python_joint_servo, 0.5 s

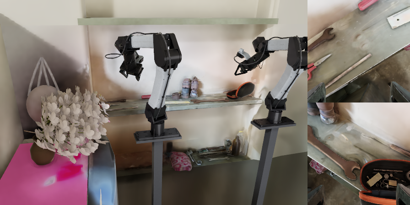R joints -6 63 54 -41 -25 -32, 304 -272 198, 63 36 -69, 54 -84 6, 71. L joints 25 73 68 -56 23 53, 300 376 202, 56 -17 -81, -50 -85 -18, 65. Camera -956 554 531, 91 -21 -35, -23 -97 1
right.servo_j([-0.112, 1.104, 0.951, -0.719, -0.436, -0.550])
right.gripper.move(0.071)
left.servo_j([0.434, 1.272, 1.181, -0.984, 0.397, 0.921])
left.gripper.move(0.065)

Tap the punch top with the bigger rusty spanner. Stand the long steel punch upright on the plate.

right.servo_j([0.036, 1.390, 0.981, -0.662, -0.542, -0.855])
right.gripper.move(0.058)
left.servo_j([0.404, 1.517, 1.282, -1.082, 0.304, 1.348])
left.gripper.move(0.047)
